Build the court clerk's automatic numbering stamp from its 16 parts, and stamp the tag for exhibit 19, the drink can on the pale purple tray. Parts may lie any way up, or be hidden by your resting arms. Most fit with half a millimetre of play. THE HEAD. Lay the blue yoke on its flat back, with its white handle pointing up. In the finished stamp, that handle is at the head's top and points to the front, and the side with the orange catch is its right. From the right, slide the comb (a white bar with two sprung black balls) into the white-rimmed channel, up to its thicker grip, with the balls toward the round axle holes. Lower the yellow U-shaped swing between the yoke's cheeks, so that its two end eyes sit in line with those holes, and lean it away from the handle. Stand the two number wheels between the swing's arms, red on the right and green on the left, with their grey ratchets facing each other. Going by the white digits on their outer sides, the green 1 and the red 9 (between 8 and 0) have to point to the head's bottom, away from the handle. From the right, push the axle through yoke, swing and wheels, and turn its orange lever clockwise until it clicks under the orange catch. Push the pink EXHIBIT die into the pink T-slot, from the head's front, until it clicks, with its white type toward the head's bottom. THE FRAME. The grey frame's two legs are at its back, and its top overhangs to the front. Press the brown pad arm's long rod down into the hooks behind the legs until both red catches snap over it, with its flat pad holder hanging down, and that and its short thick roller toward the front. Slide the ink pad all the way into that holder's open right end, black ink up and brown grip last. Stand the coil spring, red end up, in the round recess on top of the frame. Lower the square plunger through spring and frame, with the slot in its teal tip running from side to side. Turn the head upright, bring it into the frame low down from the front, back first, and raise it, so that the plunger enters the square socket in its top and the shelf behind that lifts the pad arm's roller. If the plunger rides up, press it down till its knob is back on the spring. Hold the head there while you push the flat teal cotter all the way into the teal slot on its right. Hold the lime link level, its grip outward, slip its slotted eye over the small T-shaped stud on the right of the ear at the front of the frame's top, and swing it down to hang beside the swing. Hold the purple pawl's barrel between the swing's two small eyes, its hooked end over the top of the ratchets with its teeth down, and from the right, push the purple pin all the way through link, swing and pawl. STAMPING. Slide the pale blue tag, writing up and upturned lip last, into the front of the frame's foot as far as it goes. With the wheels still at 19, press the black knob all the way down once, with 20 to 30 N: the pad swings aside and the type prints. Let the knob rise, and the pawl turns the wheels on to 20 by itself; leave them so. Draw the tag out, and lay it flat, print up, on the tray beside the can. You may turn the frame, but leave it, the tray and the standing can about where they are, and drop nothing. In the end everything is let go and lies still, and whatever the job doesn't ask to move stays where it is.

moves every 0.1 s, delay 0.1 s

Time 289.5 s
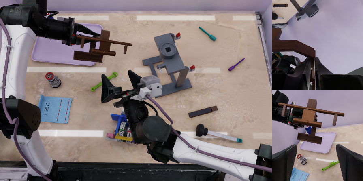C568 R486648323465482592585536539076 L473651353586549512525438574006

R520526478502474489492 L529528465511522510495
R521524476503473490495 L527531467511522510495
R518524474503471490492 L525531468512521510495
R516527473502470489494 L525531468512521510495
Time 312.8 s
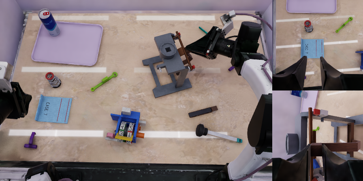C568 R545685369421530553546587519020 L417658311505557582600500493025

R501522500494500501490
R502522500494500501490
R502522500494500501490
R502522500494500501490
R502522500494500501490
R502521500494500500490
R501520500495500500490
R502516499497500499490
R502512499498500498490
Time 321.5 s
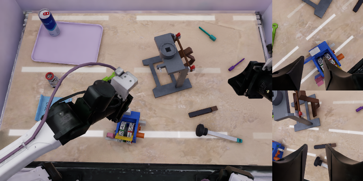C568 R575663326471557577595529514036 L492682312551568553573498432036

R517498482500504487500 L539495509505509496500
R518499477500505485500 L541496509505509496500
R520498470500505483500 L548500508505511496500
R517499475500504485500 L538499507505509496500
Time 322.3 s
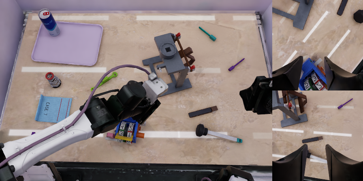C568 R581657313487556582599509509036 L512691313559569543560498420041

R512501487499503490500 L538503505504510497500
R509506494497502494500 L540501506504510496500
R509508498496502495500 L548503507504511496500
R508509499496502496500 L539501505504510497500
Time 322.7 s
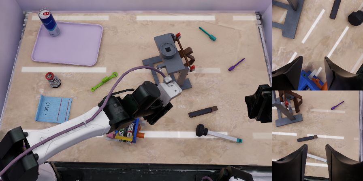C568 R582655310491553584600503509036 L522697313561570537553498415042

R508508499496502496500 L537504504503510498500
R507507500496502497500 L538504504503511497500
R504506500497501498500 L546506505503512497500
R502503500 L537505503503510497500
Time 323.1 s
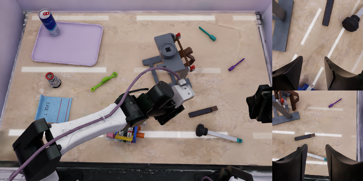C568 R584657310494556583600500507036 L532703314564571531545498411042

L534510500501510500505
L534511499501511501505
L539513500500512502500
L538517500500512502500
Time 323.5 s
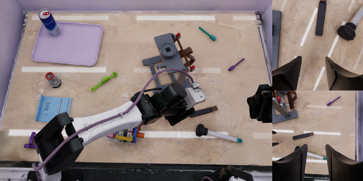C568 R584657309495557582600499506036 L543709314565571525538498407046

L533517500500511502500
L528511502500509500500
L525505504501507499500
L522501503501506499500
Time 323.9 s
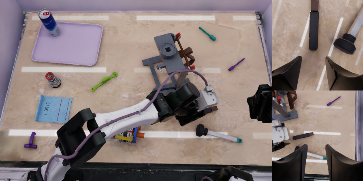C568 R584657309495557582600499506036 L551716314565573519530497405046

L517499502502505499500
L514500501502504499500
L510500501501503499500
L511500503
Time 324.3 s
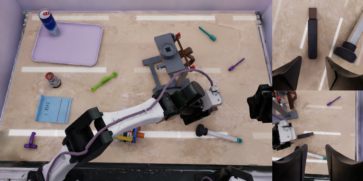C568 R584657309495557582600499506036 L555717315566573518528498404046

L511500505
L511500505
L511500505502501498500
L508499504
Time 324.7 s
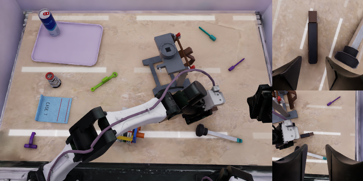C568 R584657309495557582600499506036 L557719316566573517528497404046

L507497503
L507494503502501498500
L507493503502501498500
L507493504502501498500
L507493503502501498500
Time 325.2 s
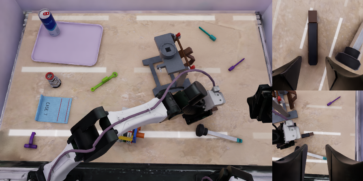C568 R584657309495557582600499506036 L558720316566573517528497404046

L506495502
L503497501
hold
hold
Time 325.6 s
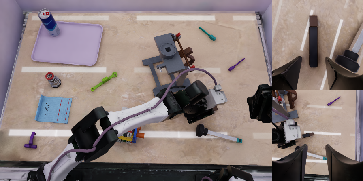C568 R584657309495557582600499507036 L559718317567572518527498404046

hold
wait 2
L504502503501499499500
L508504505
L512507506
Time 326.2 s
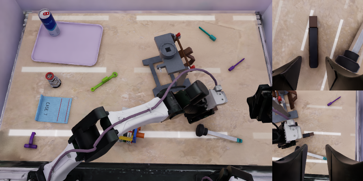C568 R584657309495557582600499507036 L560719317568571518527499404046

L512509505501498499500
L507506504
L505506502
L505504504
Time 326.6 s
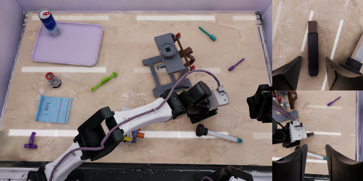C568 R584657309495557582600499507036 L563722317568572517526499403046

L506503505
L505505504501498500500
L505507503500499500500
L505507502
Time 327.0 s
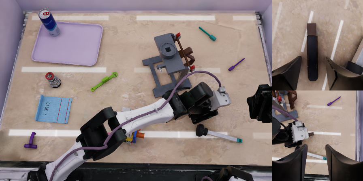C568 R584657309495557582600499507036 L565724318568571518526499403046

L503505501500499501500
L501503501
hold
L498502501
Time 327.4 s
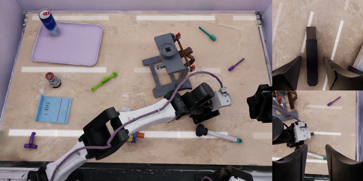C568 R584657309495557582600499507036 L566724318569571518526499403046

L497503501
L497502501
L496502501
L497502501
L497501501
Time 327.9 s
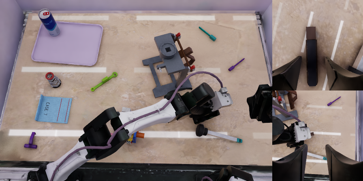C568 R584657309495557582600499507036 L566725318568571518526499403046

L498501500
hold
L499500500500500500460
L499500500500500500460
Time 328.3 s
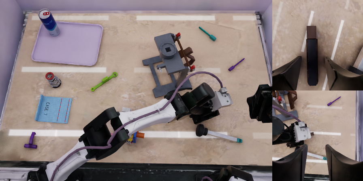C568 R584657309495557582600499507036 L565725318568571518526500404034

L499500500499500500467
L499500500499500500480
L499500500499500500480
L499500500500500500480
L498492499
L497485499
L497478499
L497472499
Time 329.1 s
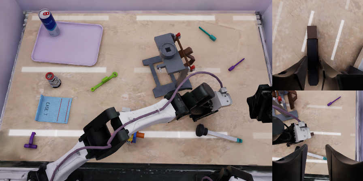C568 R584657309495557582600499507036 L565725318567572518526500404021

L498467499
L501462500
L503463502501500497490
L504465502502500496490
